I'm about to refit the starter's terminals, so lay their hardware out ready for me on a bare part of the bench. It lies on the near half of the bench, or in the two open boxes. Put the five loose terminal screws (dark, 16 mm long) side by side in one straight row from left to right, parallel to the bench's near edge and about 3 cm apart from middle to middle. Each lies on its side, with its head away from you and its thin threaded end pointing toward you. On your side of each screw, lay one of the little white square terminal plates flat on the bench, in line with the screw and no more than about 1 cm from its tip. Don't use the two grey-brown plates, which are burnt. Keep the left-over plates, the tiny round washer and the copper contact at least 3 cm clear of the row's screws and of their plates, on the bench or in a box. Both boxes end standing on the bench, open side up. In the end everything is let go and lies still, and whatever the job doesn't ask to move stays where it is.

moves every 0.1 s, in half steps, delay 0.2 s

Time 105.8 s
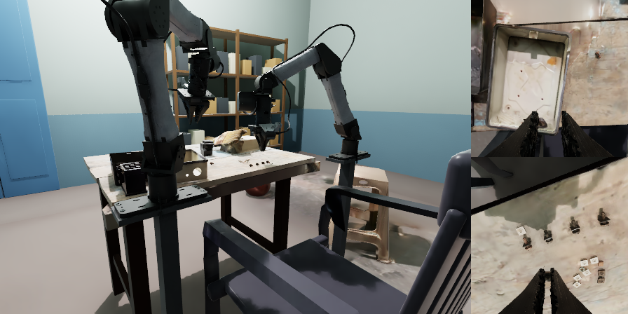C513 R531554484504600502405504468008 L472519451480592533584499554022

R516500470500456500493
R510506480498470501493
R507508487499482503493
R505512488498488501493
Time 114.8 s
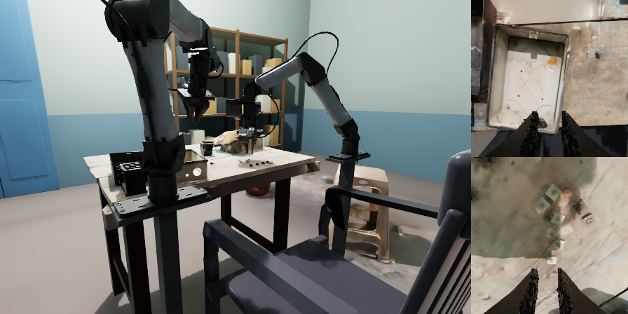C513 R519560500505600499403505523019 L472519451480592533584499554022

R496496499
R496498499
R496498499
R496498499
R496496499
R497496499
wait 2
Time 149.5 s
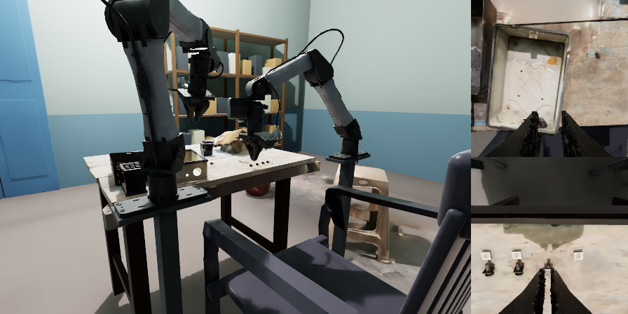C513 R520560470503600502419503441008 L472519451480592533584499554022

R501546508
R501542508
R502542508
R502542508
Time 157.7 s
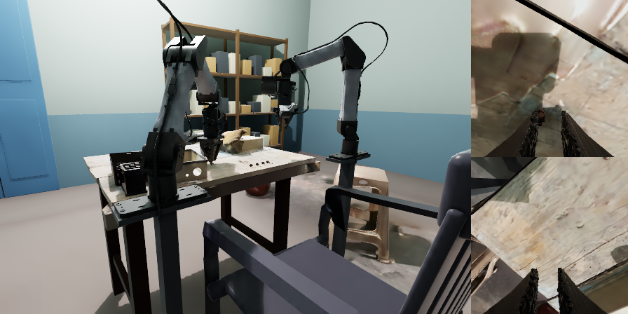C513 R555538511504600500400504500019 L483559485499600506546495588022

L498476482
L498476482
L499476484
L499476484
L500476487
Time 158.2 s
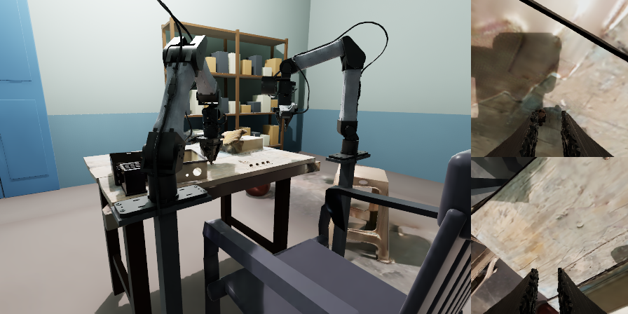C513 R555538511504600500400504500019 L482559484499600505546496588022

L501476497
L504478505
L505482509
L502490508
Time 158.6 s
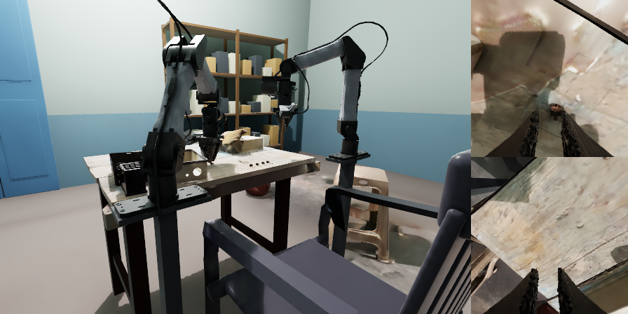C513 R555538511504600500400504500019 L482558482498600501547500589022

L501498504
hold
hold
hold
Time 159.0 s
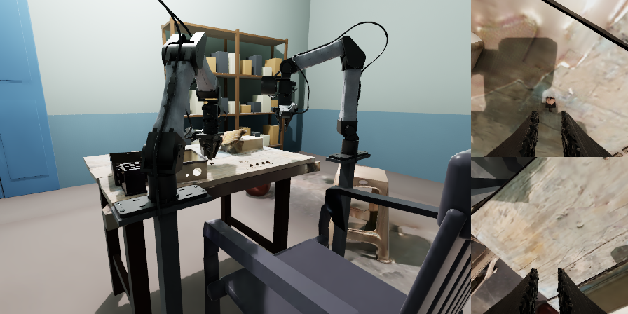C513 R555538511504600500400504500019 L482556482499600503547498588022

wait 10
L501508502500500500510
L501514502500500500510
L501518502500498500506
L501524502
L501528502
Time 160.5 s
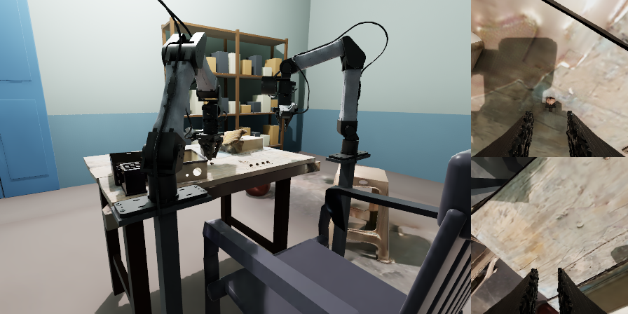C513 R555538511504600500400504500019 L482556482499600503547498588031

L502532499
L501534496
L499538492
L499540490
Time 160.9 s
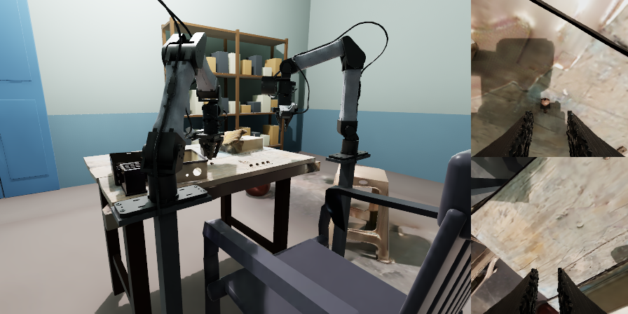C513 R555538511504600500400504500019 L483556484499600505547496588031

L498542486494498502500
L498540486492498502500
L497540484492498502500
L498538486492498502500
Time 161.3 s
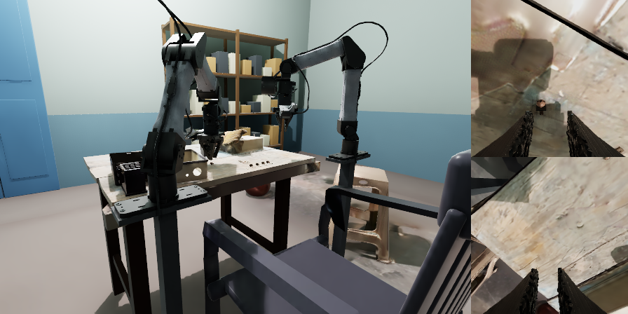C513 R555538511504600500400504500019 L483557484499600506547495588031

L496538487492498502500
L496538487492498502500
L496538487492498502500
L496534487492500502500
L497524490
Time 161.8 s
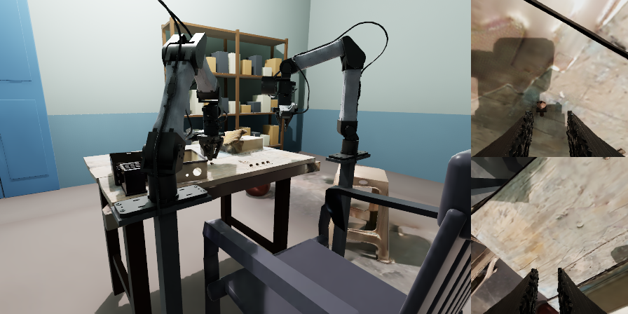C513 R555538511504600500400504500019 L483558484499600506547495588031

L499510496
hold
hold
hold
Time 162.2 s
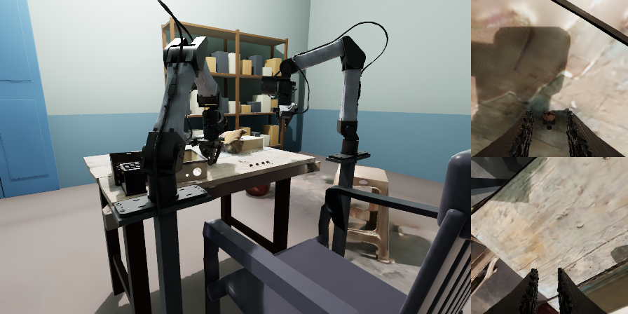C513 R555538511504600500400504500019 L483562483499600503547498588031

hold
L497500499500500500469
L499498498500500500469
L500498500500500500488
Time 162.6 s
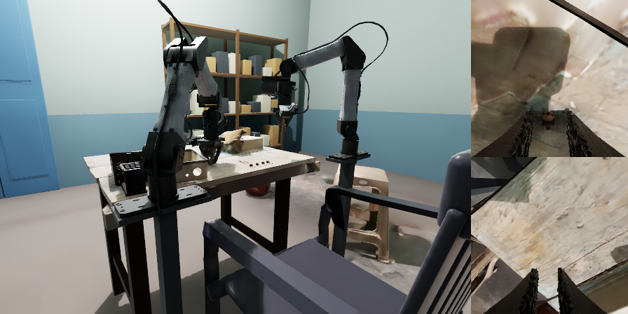C513 R555538511504600500400504500019 L483562483499600503547498588013

L500498500500500500493
L500498500500500500493
L498498501500500500493
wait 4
L500486500
L500474500
L500452500
L500430500
L523420493502508499493
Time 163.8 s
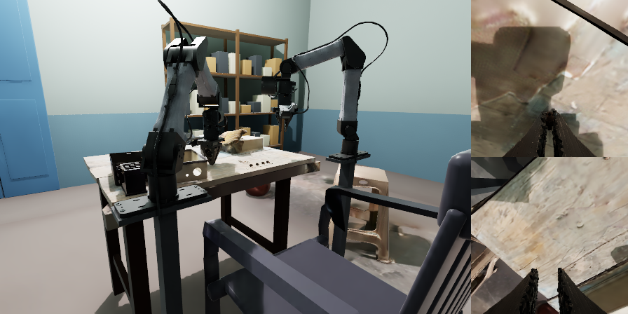C513 R555538511504600500400504500019 L483562482499600503547498588008

L545416484502516499493
L569430472502528499493
L582442468504534499493
L571454471504530499493
